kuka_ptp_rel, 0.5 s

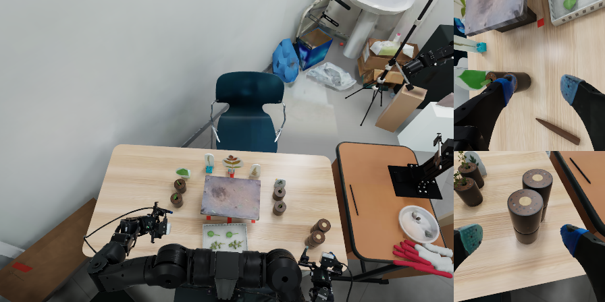R joints -53 22 30 84 31 22 21, 133 -381 144, 89 -18 -41, -19 -98 0, 89. L joints 24 -74 9 87 20 -22 -37, 230 242 156, 41 -60 -69, -84 6 -54, 53. Camera -124 15 1309, 52 0 -85, 4 -100 2

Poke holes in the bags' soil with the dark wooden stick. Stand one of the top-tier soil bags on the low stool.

R: PTP_REL {A1 0.18, A2 -0.25, A3 0.16, A4 -0.32, A5 0.00, A6 0.29, A7 0.21}
R: GRIP(87.6)
L: PTP_REL {A1 -10.92, A2 0.10, A3 7.85, A4 -4.47, A5 20.70, A6 3.40, A7 -3.04}
L: GRIP(52.5)
